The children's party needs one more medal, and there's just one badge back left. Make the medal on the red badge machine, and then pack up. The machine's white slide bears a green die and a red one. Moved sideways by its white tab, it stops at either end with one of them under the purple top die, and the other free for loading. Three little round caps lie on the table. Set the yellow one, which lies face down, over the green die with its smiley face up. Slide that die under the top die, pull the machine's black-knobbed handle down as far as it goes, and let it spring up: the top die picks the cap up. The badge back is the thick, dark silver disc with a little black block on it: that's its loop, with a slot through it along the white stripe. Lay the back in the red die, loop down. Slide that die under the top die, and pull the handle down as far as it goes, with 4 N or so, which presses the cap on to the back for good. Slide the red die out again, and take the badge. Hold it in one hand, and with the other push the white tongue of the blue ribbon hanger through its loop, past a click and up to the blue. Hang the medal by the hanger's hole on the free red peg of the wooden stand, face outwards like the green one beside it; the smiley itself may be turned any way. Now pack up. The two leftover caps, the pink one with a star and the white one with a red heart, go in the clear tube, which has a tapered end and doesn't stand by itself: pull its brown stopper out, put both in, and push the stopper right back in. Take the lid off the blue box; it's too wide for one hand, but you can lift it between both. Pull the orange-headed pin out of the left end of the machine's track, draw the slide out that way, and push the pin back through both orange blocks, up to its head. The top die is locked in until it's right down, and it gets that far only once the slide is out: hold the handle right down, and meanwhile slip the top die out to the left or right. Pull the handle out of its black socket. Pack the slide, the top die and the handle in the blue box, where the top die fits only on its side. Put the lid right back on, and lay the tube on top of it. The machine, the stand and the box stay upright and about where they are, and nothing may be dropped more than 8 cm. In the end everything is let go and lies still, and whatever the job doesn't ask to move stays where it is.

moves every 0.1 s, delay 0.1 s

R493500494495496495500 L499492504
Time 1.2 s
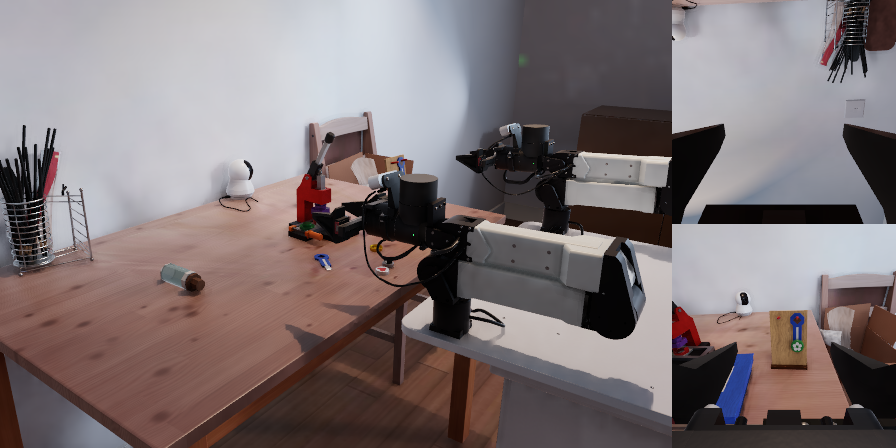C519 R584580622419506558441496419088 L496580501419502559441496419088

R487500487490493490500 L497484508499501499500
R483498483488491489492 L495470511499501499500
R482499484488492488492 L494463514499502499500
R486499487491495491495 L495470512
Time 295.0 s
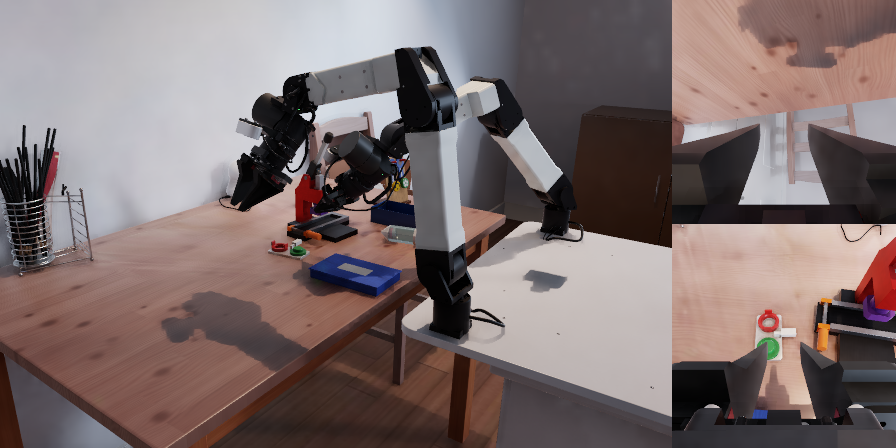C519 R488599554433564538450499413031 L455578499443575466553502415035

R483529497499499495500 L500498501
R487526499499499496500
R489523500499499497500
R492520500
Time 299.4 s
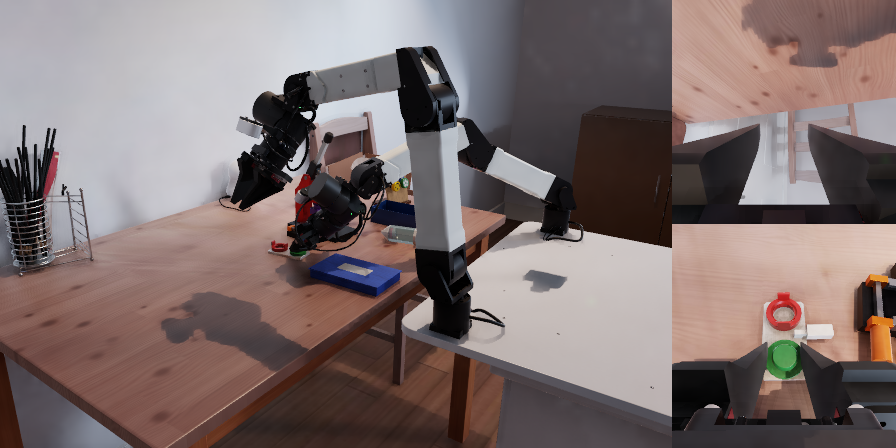C519 R478620555435567537451501413024 L455577499442575466553503415035

R502501499500500499477
R501501499500500499477
R502501499500500499477
hold
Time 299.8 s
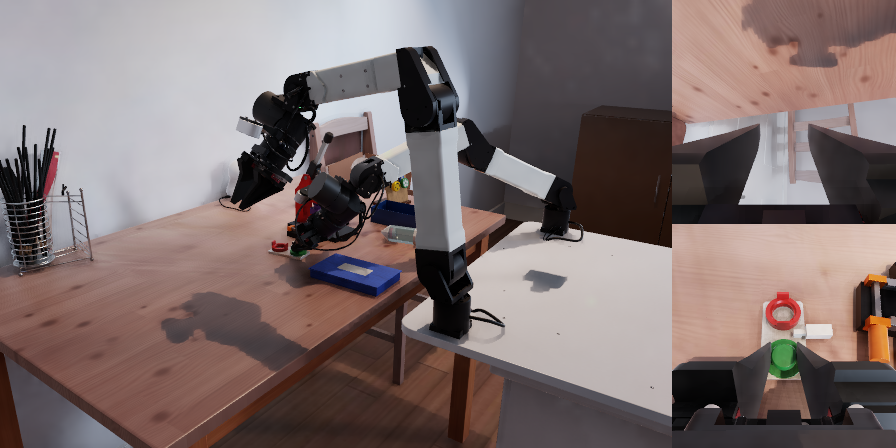C519 R478620555436567537451501413024 L455577499442575466553503415035

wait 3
R501488499 L505494494501500502500
R501476499 L510488488501501504500
R513464506 L516479479501503507500
R522453514500501502490 L520473473501504510500
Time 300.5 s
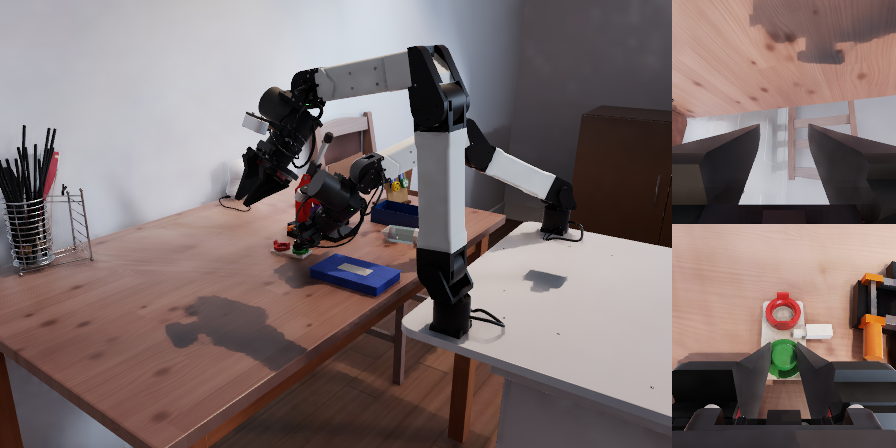C519 R481617555439571536452504412024 L460573496439573469551507414035

R524454518499502504490 L518473474500504510500
R523464519499503504490 L514477478499503509500
R524474519499503503490 L513482481499502507500
R514480513499502504490 L508487486499501505500
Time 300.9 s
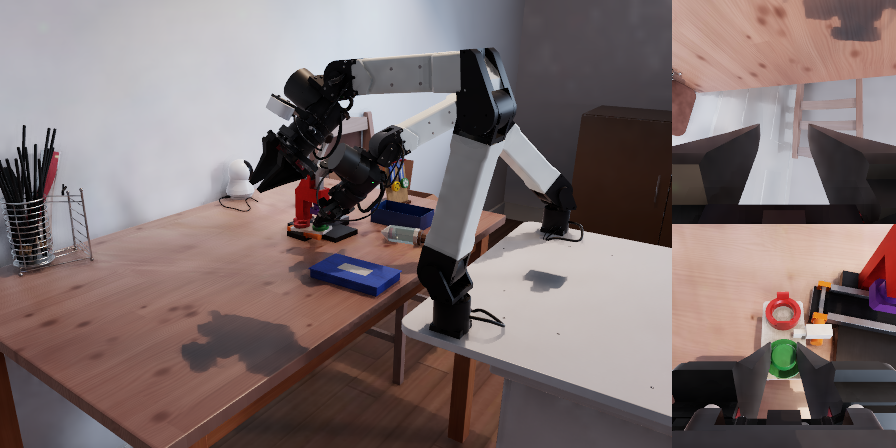C519 R492606561440571537451504413024 L466565488430567473546514412035

R512478515499502505490 L502494493
R517477519499502504490 L499500498
R522475524499502503490 L499500499
R512477517499502504490 L498499499
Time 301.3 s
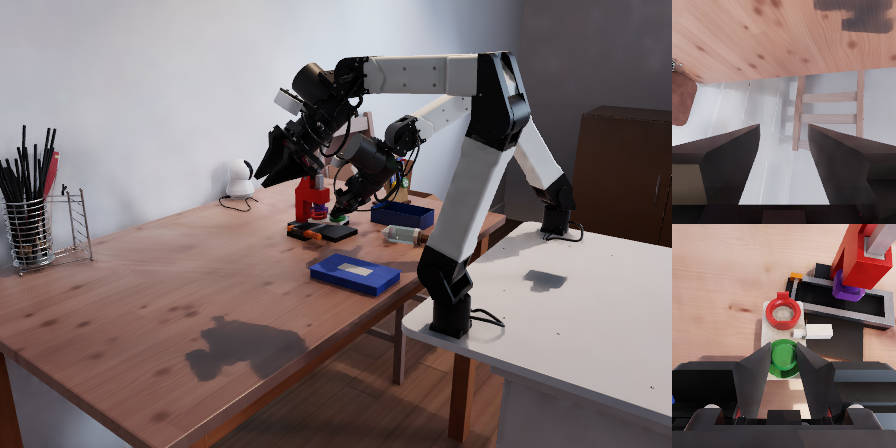C519 R501602566442573537450504414024 L468562486428565474545515412035

R511481518500501504490 L498499498
R517485522500501502490 L498499498
R521482529
R511482521500502504490
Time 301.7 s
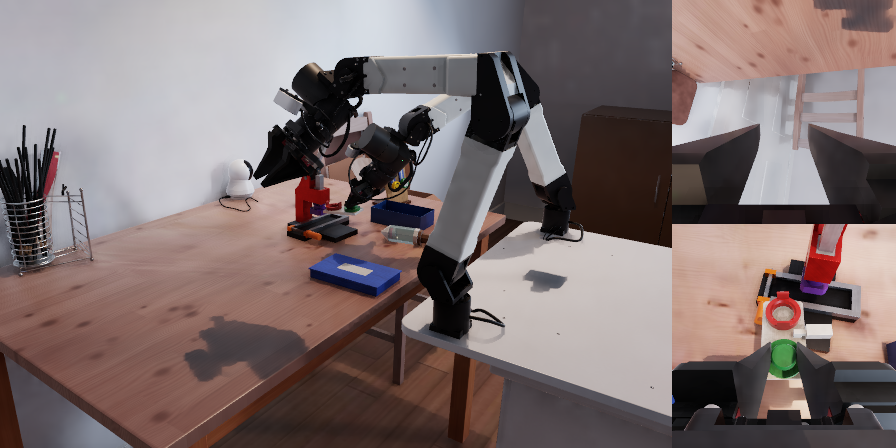C519 R511598575444574537448504414024 L467562486428564473545515412035

R510486520500501503490
R515489525499501503490
R519489532500502502490
R509487523500502504490
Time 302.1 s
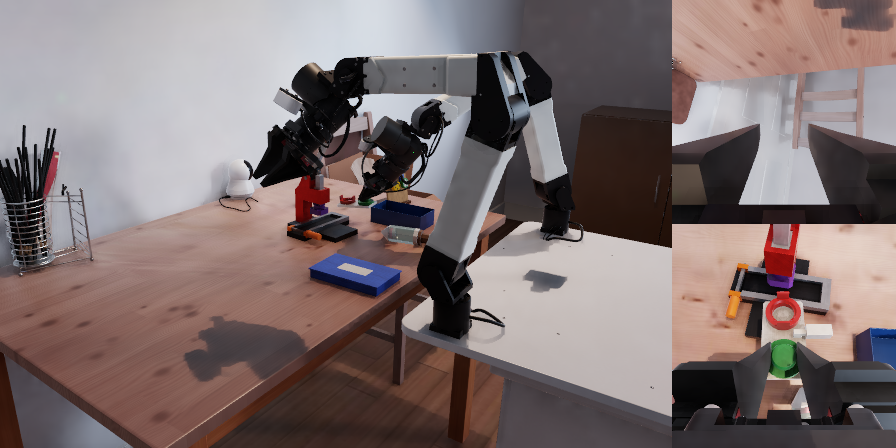C519 R519597584446576537447503415024 L467562485428564473545514412035

R509491521500501504490
R513493526500501503490
R516493533500502503490
R508491523500501504490
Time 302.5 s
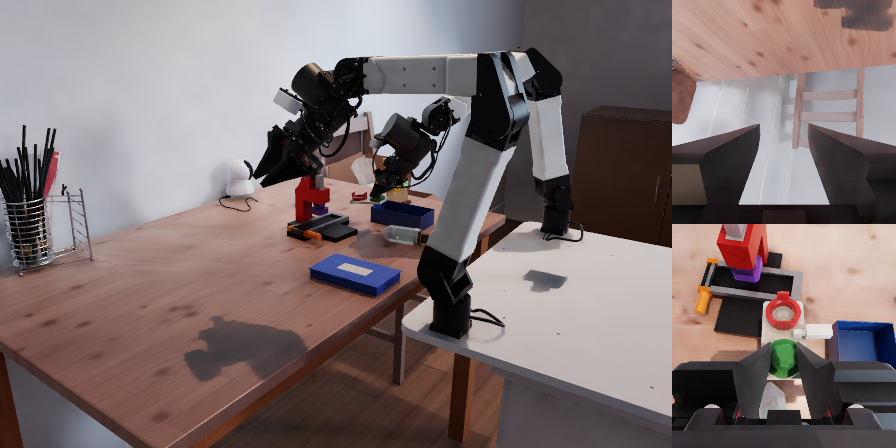C519 R525598592448577537445503416024 L467562485428564473546514412035

R510491521500500504490
R515491524500500503490
R520491530501501503490
R511490521501501504490
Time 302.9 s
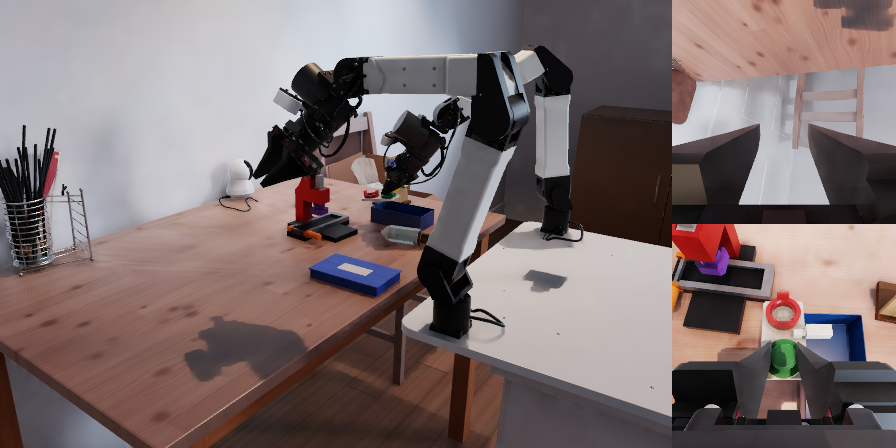C519 R533599600450579536444502417024 L467562485428564473546514412035

R510492517501500504490
R511493517501500504490
R511493518501501504490
R507492515501501504490
